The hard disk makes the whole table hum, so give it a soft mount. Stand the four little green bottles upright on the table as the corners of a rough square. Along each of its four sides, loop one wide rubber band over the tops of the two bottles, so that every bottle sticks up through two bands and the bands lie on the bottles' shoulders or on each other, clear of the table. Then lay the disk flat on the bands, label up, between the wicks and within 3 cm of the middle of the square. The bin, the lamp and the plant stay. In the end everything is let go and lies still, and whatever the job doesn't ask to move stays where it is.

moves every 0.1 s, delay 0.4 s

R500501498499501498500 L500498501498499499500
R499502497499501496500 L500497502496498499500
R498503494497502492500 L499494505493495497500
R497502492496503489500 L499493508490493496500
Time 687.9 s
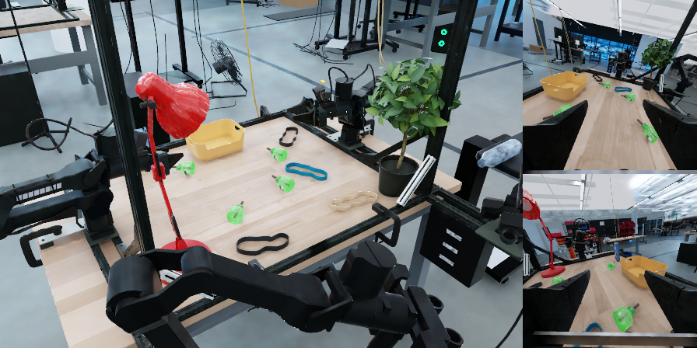C532 R524655584401499484484514598080 L439652522574514565566474430080

R497502489494504487500 L499494510488493495500
R497503489495504487500 L499497511488493495500
R497503488495504486500 L499502512487492495500
R497503488495504486500 L499504512487492495500
R496503488494504486500 L498506512487492495500
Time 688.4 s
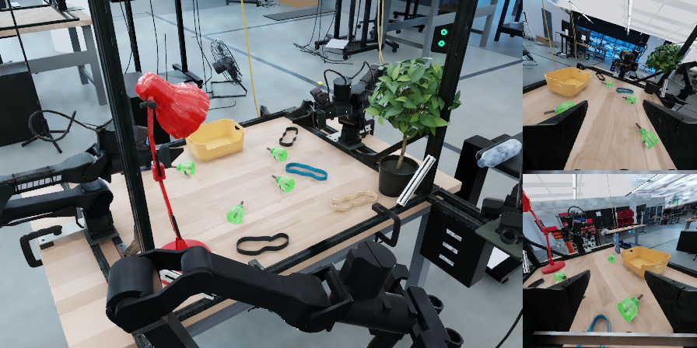C532 R524658581402512487489519597080 L439650524570518569570464438080

R497504488494504486500 L498508512487492495500
R497504487494504486500 L499509512487492496500
R497505487495504486500 L499509511487492495500
R496503487495504486500 L499509511487492495500
R496504487495504486500 L498509511487492495500
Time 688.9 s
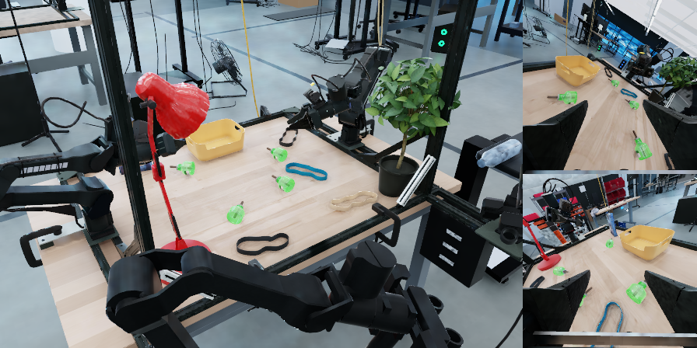C532 R524662575407537492503527596080 L438652529563528573573446458080

R497504487494504486500 L499509511487492495500
R497504487494504486500 L499509511487492495500
R497503487495503486500 L499509511487492495500
R496503486495503486500 L499509510488492495500
R496504486494504486500 L499509510488492495500
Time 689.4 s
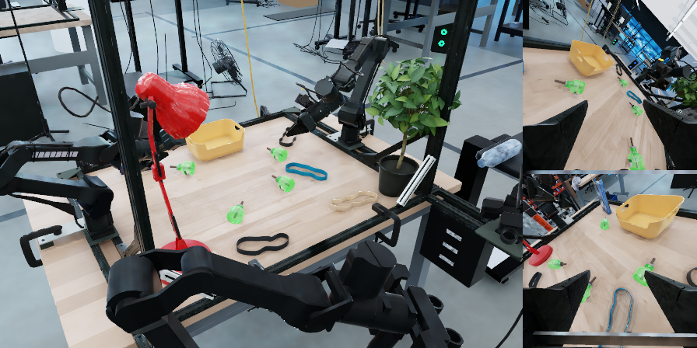C532 R524666569421561495519532593080 L438657534554542573572433485080

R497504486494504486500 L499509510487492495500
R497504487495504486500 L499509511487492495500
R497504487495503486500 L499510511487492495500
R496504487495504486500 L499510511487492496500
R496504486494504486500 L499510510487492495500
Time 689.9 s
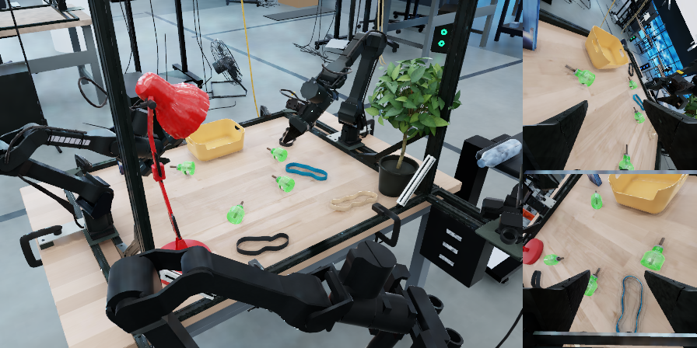C532 R523669563439579494534533588080 L437663539547555569568427511080

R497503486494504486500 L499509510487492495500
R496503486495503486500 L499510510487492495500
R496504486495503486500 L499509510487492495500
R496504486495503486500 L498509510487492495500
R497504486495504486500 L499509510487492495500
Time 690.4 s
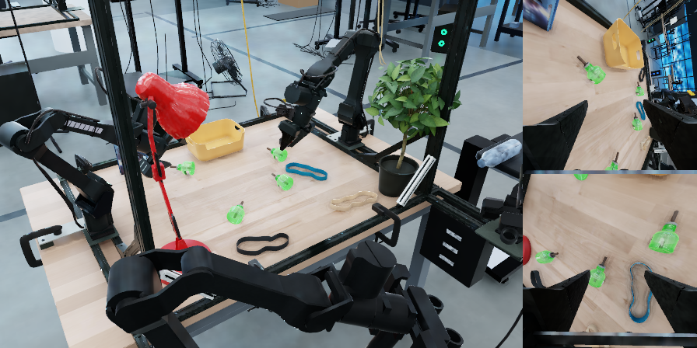C532 R523672557459591491547530583080 L437667543543565563560427534080

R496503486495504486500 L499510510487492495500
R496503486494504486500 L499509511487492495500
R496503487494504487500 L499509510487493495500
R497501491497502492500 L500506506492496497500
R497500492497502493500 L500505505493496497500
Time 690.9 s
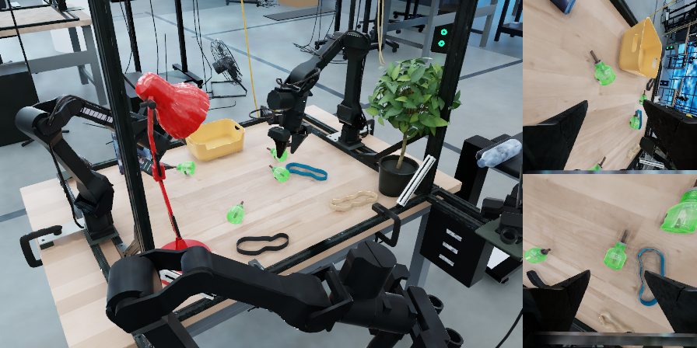C532 R522675550485598485561521577080 L437672548540575552546434560080

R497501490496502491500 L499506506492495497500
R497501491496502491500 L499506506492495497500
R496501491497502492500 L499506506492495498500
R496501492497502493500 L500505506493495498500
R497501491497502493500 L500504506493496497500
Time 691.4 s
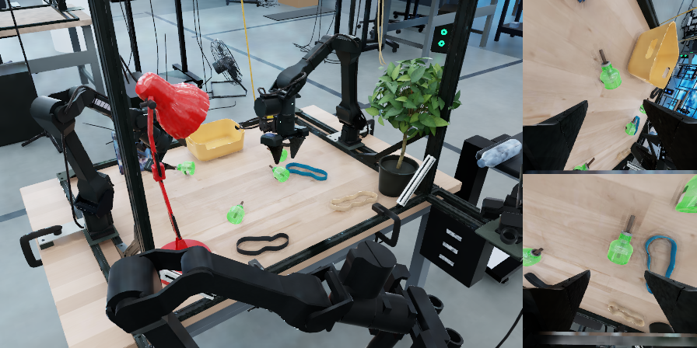C532 R521677546502598479568514572080 L436675552540581543535443574080

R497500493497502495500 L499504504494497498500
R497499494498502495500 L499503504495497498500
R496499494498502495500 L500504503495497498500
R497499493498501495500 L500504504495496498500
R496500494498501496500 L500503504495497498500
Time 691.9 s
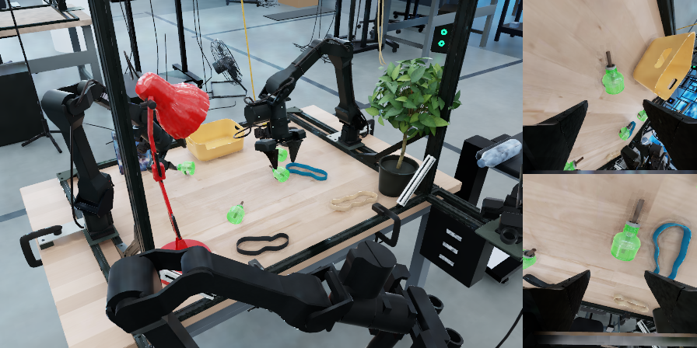C532 R521678542515596475572507569080 L436678554541584536526451583080

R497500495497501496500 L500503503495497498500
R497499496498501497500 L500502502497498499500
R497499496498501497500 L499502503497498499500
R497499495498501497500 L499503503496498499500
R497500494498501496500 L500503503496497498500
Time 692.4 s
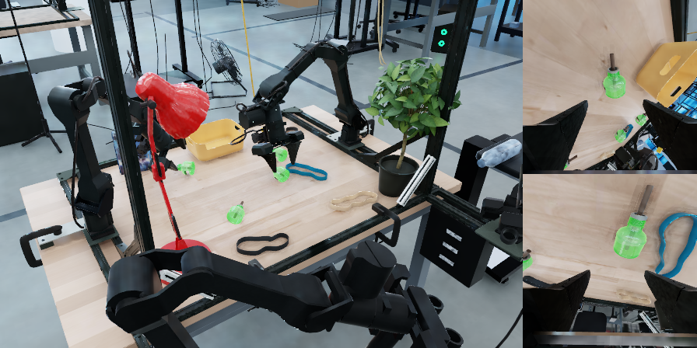C532 R520679540522593472574503568080 L436679556541586532521457588080

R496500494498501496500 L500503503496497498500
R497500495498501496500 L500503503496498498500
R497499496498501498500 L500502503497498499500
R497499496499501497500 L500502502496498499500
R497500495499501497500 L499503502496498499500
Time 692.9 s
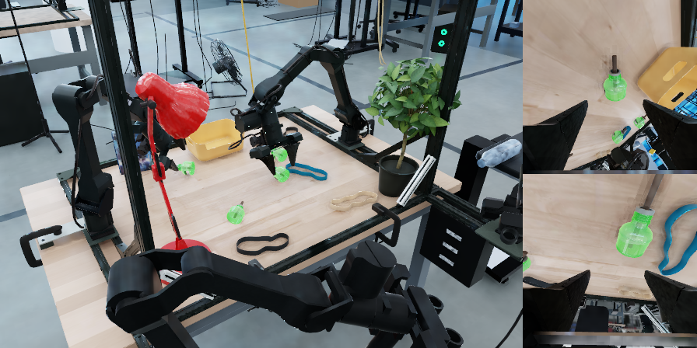C532 R520679538529590469575499566080 L436680557542586528516463591080

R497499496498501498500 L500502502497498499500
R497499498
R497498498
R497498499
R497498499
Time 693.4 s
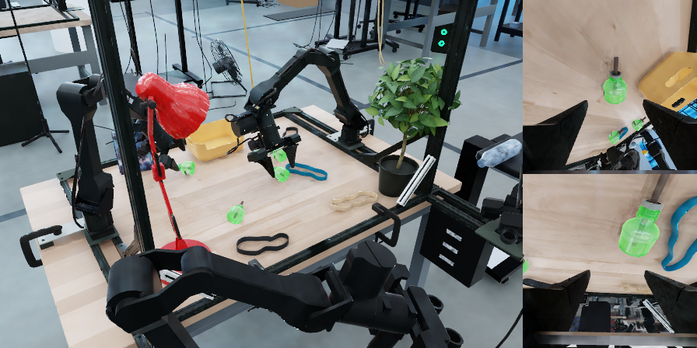C532 R520680537534588467576495565080 L436682559542587525512468594080

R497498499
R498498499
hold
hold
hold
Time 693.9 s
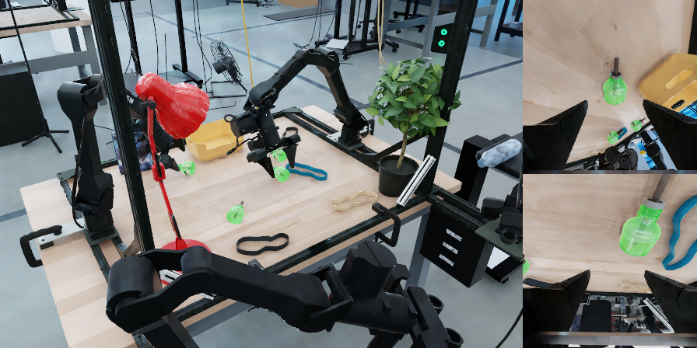C532 R519680537534588466576495564080 L436682559542587524511468594080

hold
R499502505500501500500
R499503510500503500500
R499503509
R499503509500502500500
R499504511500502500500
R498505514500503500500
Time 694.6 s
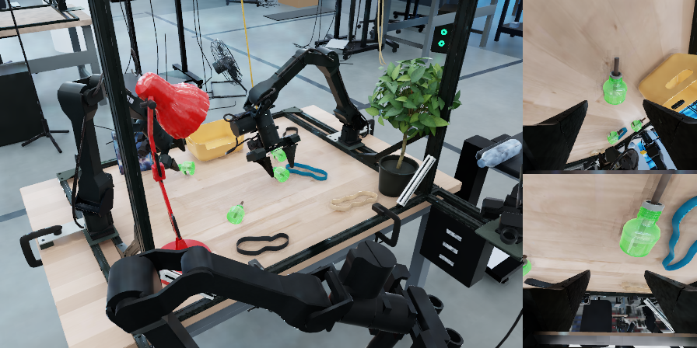C532 R519680538533588465578495563080 L436682559542587524511468594080

R498503510
R498503509500502501500
R499505511500503501500
R499507514500504500500
R499504509
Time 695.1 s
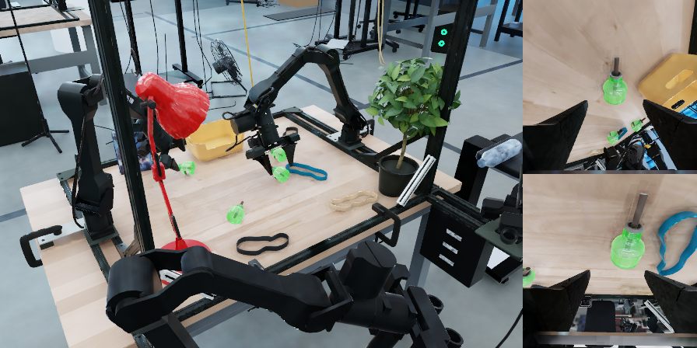C532 R518682544532588464580495559080 L436681559542587524511468594080

R500507507500501500489
R500510507500502501489
R500509506501502500493
R501508500500500500494
R502510496500500500495
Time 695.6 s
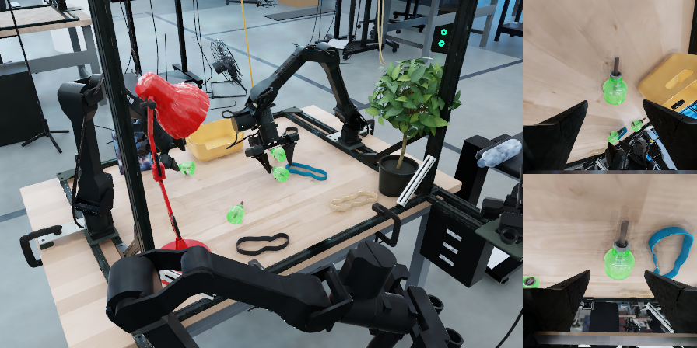C532 R517684548530588462583496556076 L436681559542587524511468594080

R503511497
R501509498
R501506499
R501503499
hold
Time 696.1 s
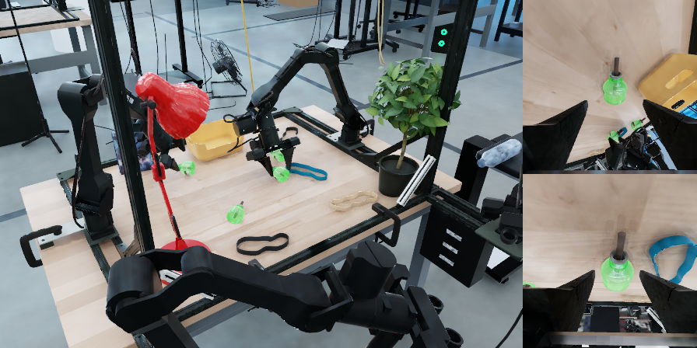C532 R518689549529588462583496555065 L436681559542587524511468594080

hold
R501500500500500500470
R500500500500500500470
R501501500500500500481
R500500500500500500490
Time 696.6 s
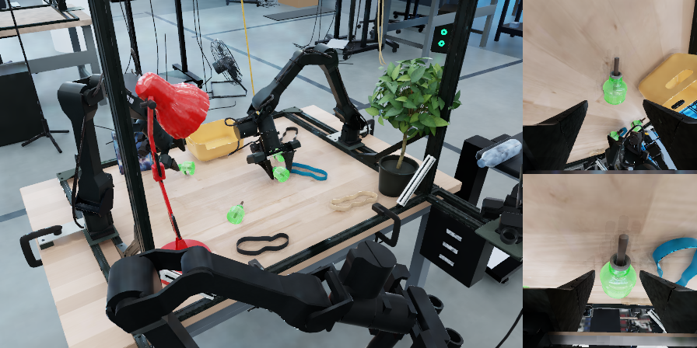C532 R518691548529588462584496555065 L436681559542587524511468594080

R500500500500500500490
R500500500500500500490
R500496501
R500490501501500501490
R497487502505499505490
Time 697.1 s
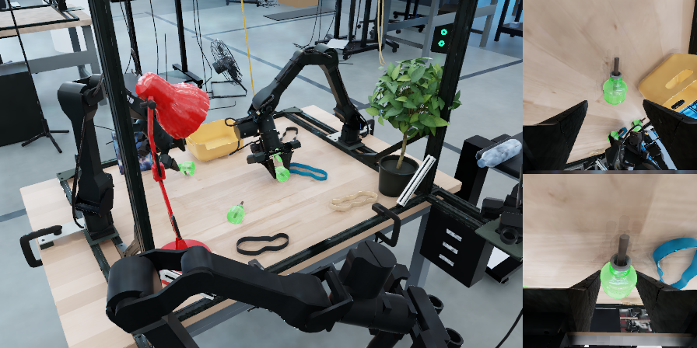C532 R518691548529588462584496555046 L436681559542587524511468594080

R495487503508499507490
R493492504511498510490
R492496505513498512490
R491498505514498513490
R490499506514499513490
R491499506514499512490
R491499506514498512490
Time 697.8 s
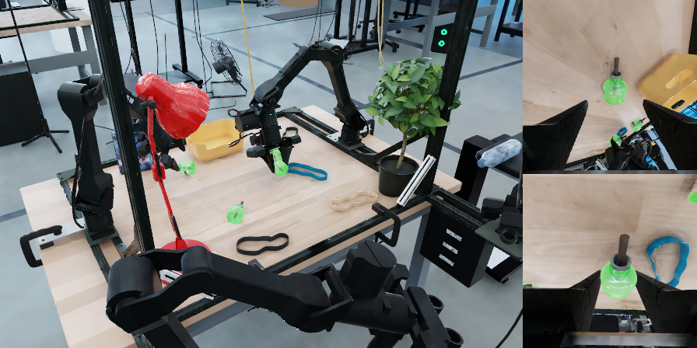C532 R516687550518596477582498557046 L436681559542587524511468594080

R491498506514498513490
R491498506514498513490
R492499506514498513490
R491498506514499513490
R492499506514499512490
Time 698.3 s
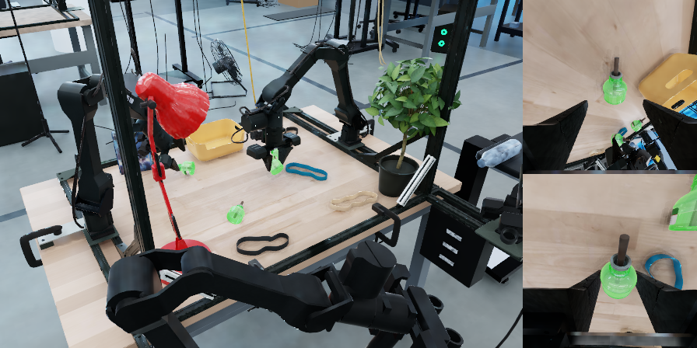C532 R512688553498600502580501560046 L436681559542587524511468594080

R491498506514498512490
R491499506514498512490
R491499506514499512490
R495499504508499508490
R495499503507499507490
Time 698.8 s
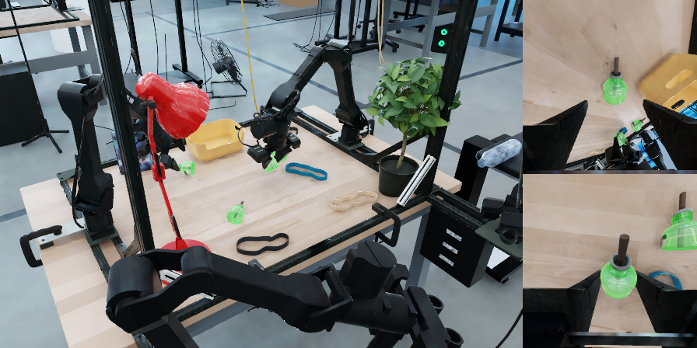C532 R508688556476594525577502564046 L436681559542587524511468594080

R494499504509499508490
R495498504509499508490
R495498503508499508490
R495499504508499507490
R495499504508499507490
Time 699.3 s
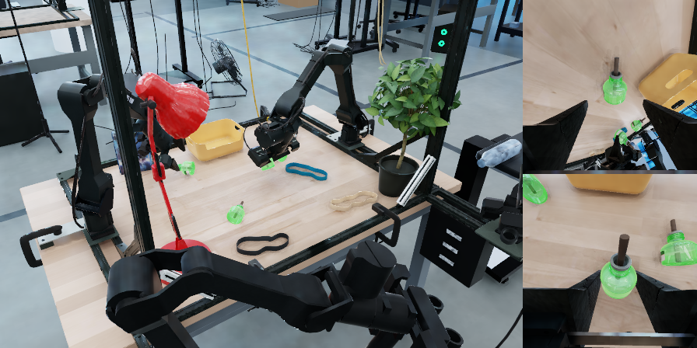C532 R504688559463584539575503566046 L436681559542587524511468594080

R496499502506499506490
R497499502506499505490
R496499503507500505490
R495498503507500506490
R495498503507499507490
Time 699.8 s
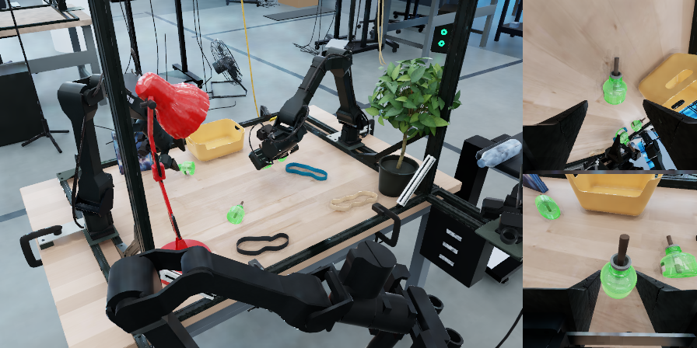C532 R502688561451571550573502569046 L436681559542587524511468594080

R497499502504499504490
R498500501504499504490
R497499502506499505490
R496499503507499506490
R496499502505500505490
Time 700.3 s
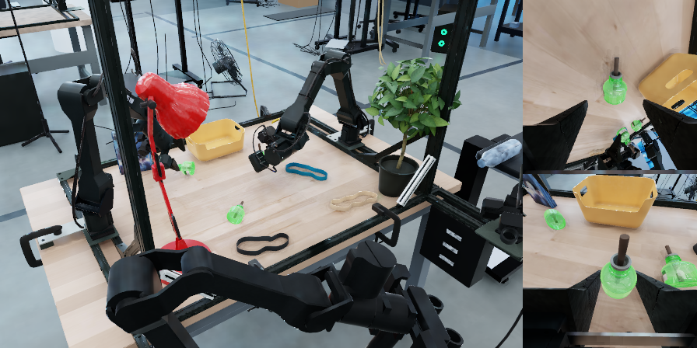C532 R499688563444561556572502570046 L436681559542587524511468594080

R497499502505500505490
R497499502505500505490
R498499501503499503490
hold
hold
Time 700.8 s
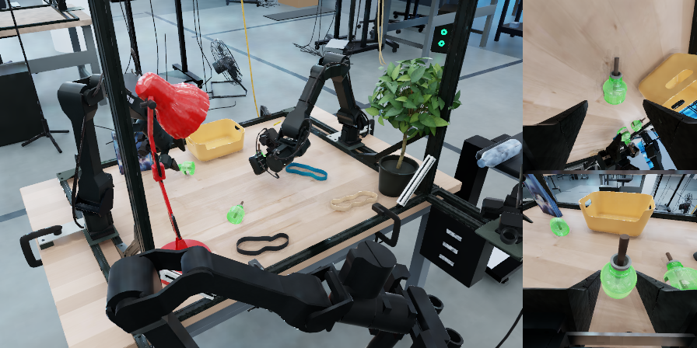C532 R498688564439552560571501571046 L436681559542587524511468594080

hold
hold
R499503500 L503504502500501500490
R499507499 L505509505501501500490
R500509499 L506512507501501500493
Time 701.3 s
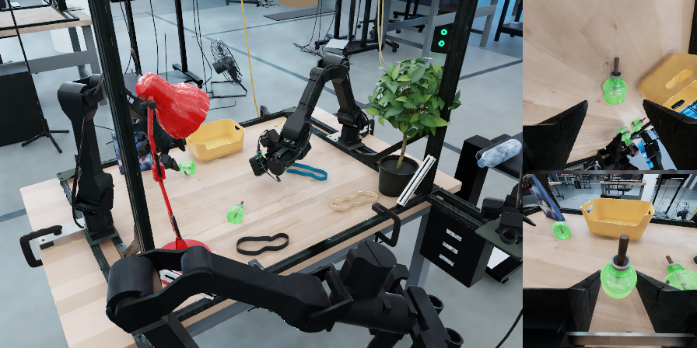C532 R497688564437547561570500572046 L436681559542587524511468594080

R500509499 L506512506500501500494
R500510500 L506512506500501500495
R500510500 L506512506
R500509500 L504512504
R500508500 L504512503
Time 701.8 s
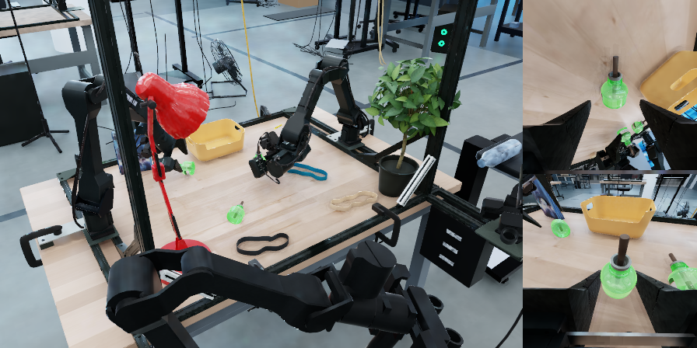C532 R497691564437547561570500572046 L438686561543587524512468594069

R500506500 L503509502
R500504500 L502505501
hold
hold
R500501500500500500522 L500500500500500500470
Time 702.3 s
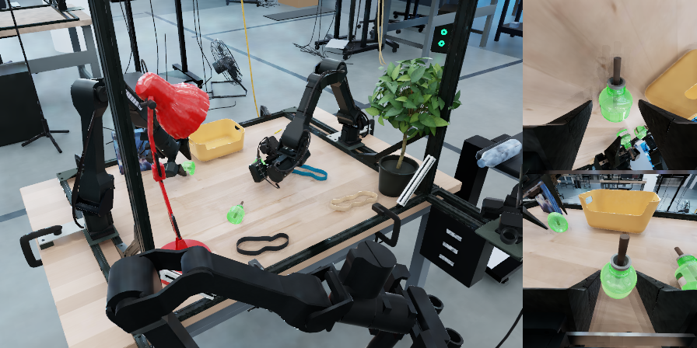C532 R497695564437547561570500572046 L440691562543587524513468594066

R500501500500500500522 L500500500500500500470
R501499499500500500517 L500498500500500500482
R503498498 L500496500500500500492
R506496496 L500491500501500500492
R507495494 L500488500501500500492
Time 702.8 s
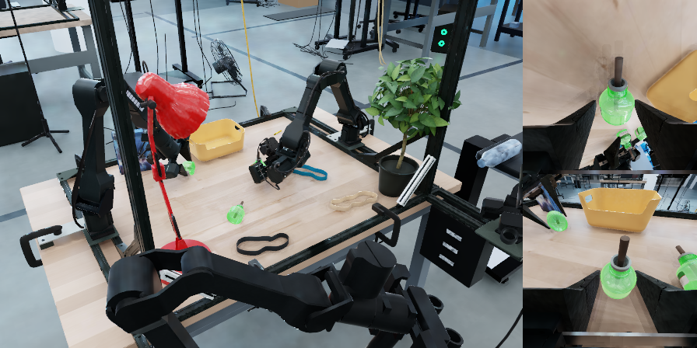C532 R497695564437547561570501572064 L441692562543587524513468594046

R508494492 L503490498502502502490
R508493492 L506491498504503504490
R509493492 L509495495507505507490
R509493491 L511497494509507508490
R509493491 L512500493509508509490
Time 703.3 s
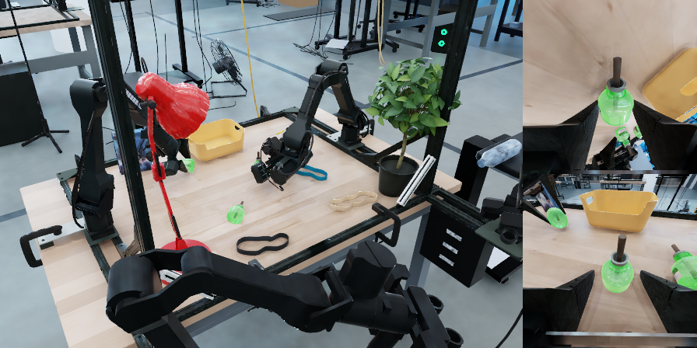C532 R499694562437547561570501572067 L441689562543587524514467593046

R509493492 L512500493509507510490
R506496496 L507500496506504506490
R506497496499500499512 L507500496506504506490
R508496495498500498512 L510500495507506507490
R506497496498499499508 L508499496505505506490
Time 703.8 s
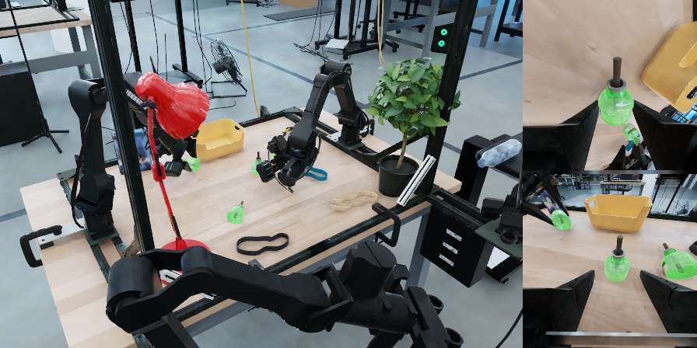C532 R503690558437547561570501572067 L445687560535588531528459587046

R507498499497499497500 L507499496506504506490
R509498501496498494500 L510499495508506508490
R513499501494497491500 L513500493509507510490
R514501502493497489500 L512499494509507509490
R514501503492497488500 L512499494510507509490
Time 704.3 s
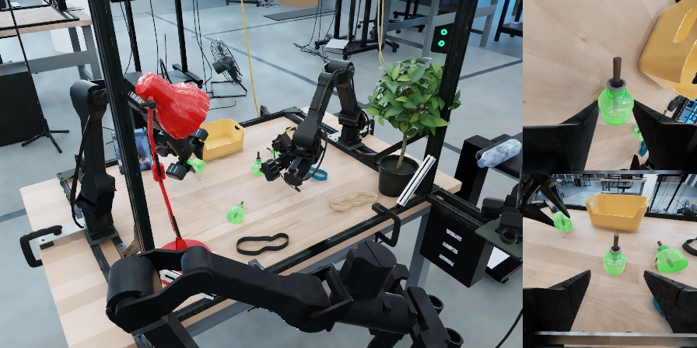C532 R507688556437550560569502572079 L449688558528588538541453579046

R514501504493497488500 L512500493510508509490
R513500504493497489500 L512500493509507510490
R514500503493496489500 L513500493509507510490
R514500504493496489500 L513499494509507510490
R514500503492497489500 L512499493510508510490
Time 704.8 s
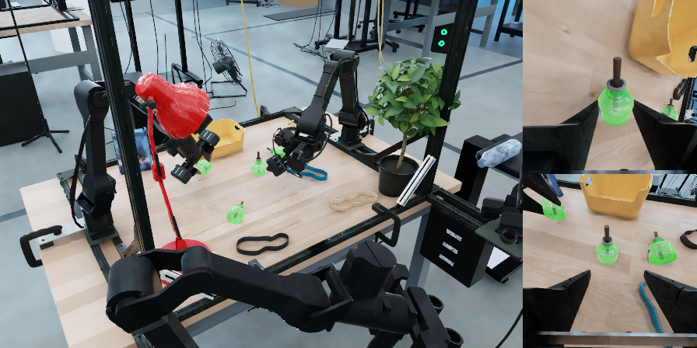C532 R513687556444566551566498575079 L455687555520585549557449565046

R514501504492497488500 L512498494510508509490
R514500503493496488500 L512500493509507509490
R514500503493496489500 L512500493509507510490
R514500503493497489500 L513499493509507510490
R515500504492497489500 L513499494510507509490
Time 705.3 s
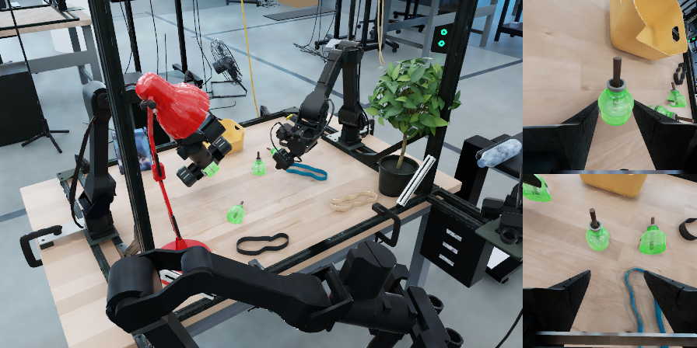C532 R522686558458583537562496579079 L461687552513578561575451546046

R515500504492496488500 L513499494510507509490
R515500504493496488500 L512499494510507510490
R514499503493497489500 L512499493509507510490
R514499503493497489500 L513499493509508510490
R514499503492497489500 L513499494509508509490
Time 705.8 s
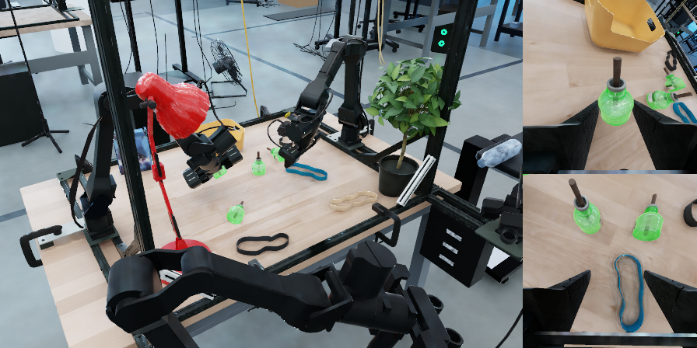C532 R529686559472593525557495582079 L466687549510570570586458530046

R509500502495498493500 L508499496506504506490
R508500502496498494500 L507499496505504505490
R509500502496498494500 L508499495506505506490
R508500502496498494500 L508500496506505506490
R506500501497498496500 L507499497506504506490
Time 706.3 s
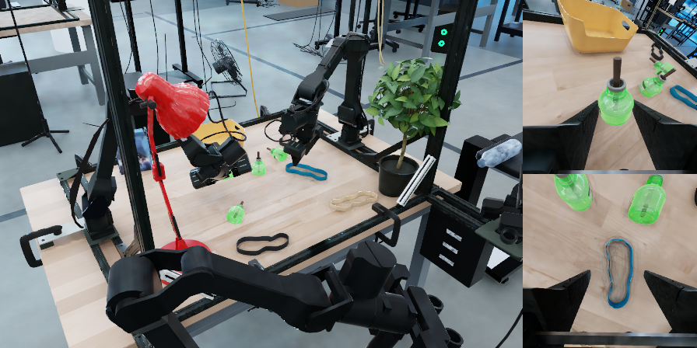C532 R536684561490599511552496586079 L472687546510559580595470510046

R503500501498499497500 L507499497505504505490
R503500501499499497500 L507499496505504505490
R502500500 L505500497504503504490
L505500497504502504490
L505499498504503504490
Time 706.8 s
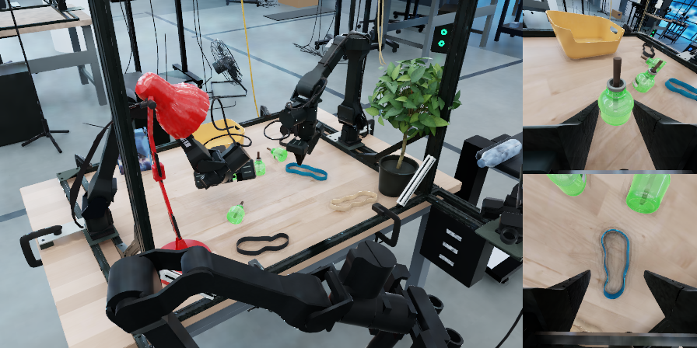C532 R539684561497600505549497587079 L475687545511553584597477502046

L506499497504503504490
L505499498503503504490
L503500498503502503490
L503499498503502502490
L503500498502502503490
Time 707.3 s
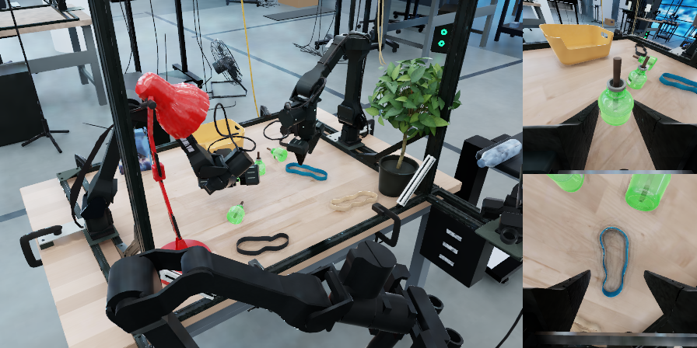C532 R540683561499600505549496587079 L478686544513548587599486494046

L503501498502502503490
L504500498503502503490
L504500498503502503490
L503499498503502503490
L504499498503502503490
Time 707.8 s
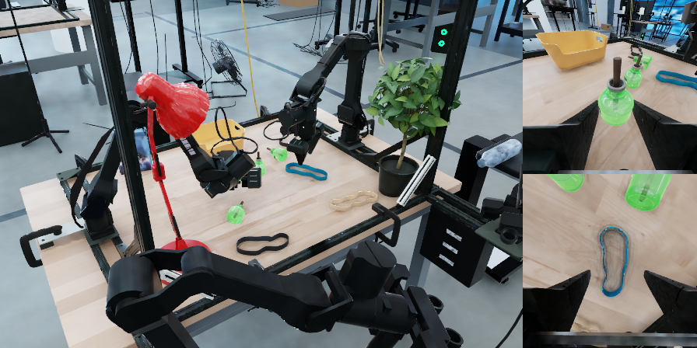C532 R540683561499600505549496587079 L479686543513545588599490490046

L502500498502502502490
L502500498502502502490
L503500499502502502490
L503500499502501502490
hold
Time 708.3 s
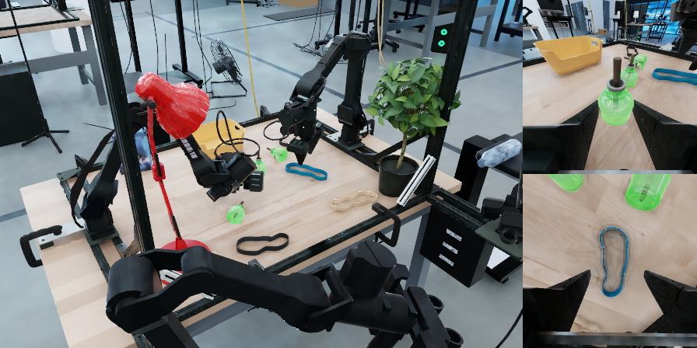C532 R540683561499600505549496587079 L481686542515541590599495486046

hold
hold
hold
hold
hold
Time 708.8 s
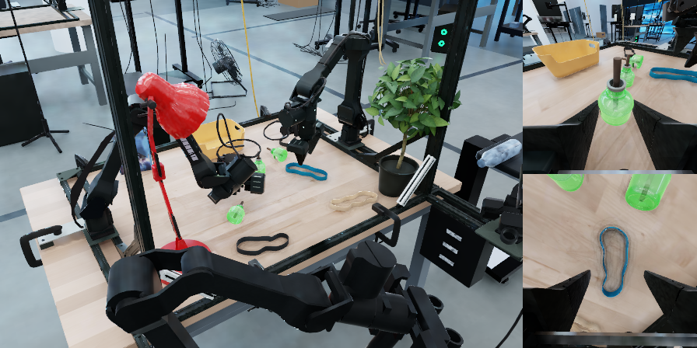C532 R540684561499600505549496587079 L482686541516539591599498484046

R500506500499500500489 L500504500
R500512499499500500489 L500508500
R500514499500500500493 L500509499
R500514500500500500494 L499509499
R500514500500500500495 L500509499501500499490
R500514500 L500509500
R500514499 L500509500
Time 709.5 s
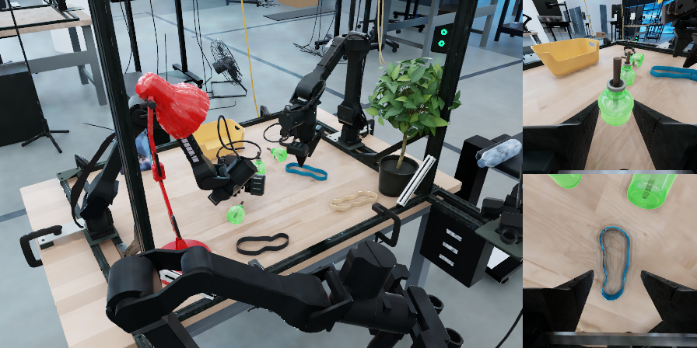C532 R540687561499600504549497587069 L482688541516539591599498484046

R500514500 L500509500
R500509501 L500506500
R500505501 L500503500
hold
hold
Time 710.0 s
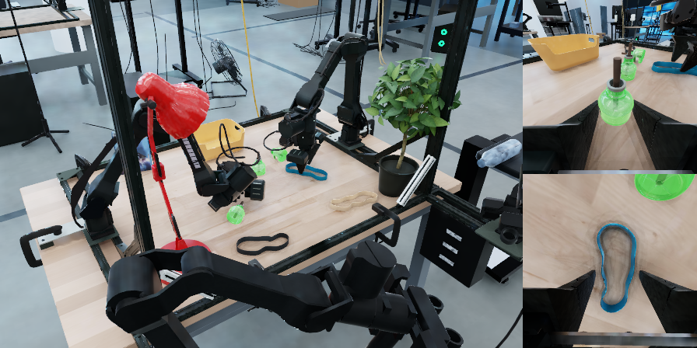C532 R540693561499600504548497587064 L482692541516538591599497484046

R500500500500500500473 L500500500500500500524
R501500500500500500473 L501500500500501500524
R500498500500500500483 L500498498500500500517
R500496500500500500491 L499498497
R500492500500500500491 L499494495
